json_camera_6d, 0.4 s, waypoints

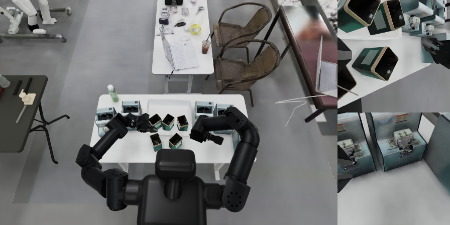R 254 132 1383, 31 3 95, -35 93 8, 14. L -91 121 1365, 78 39 48, -14 87 -48, 0. Camera 1426, -1 -48 -88
{"right": {"position": [0.254, 0.132, 1.383], "rotation": [0.886, 0.356, -0.298, -0.347, 0.934, 0.082], "gripper": 0.014}, "left": {"position": [-0.091, 0.121, 1.365], "rotation": [0.603, -0.306, -0.737, -0.144, 0.867, -0.478], "gripper": 0.000}}

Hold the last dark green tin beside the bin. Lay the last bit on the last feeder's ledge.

{"right": {"position": [0.142, 0.139, 1.356], "rotation": [0.726, 0.618, -0.301, -0.671, 0.732, -0.117], "gripper": 0.015}, "left": {"position": [-0.090, 0.123, 1.366], "rotation": [0.605, -0.305, -0.736, -0.146, 0.865, -0.479], "gripper": 0.000}}
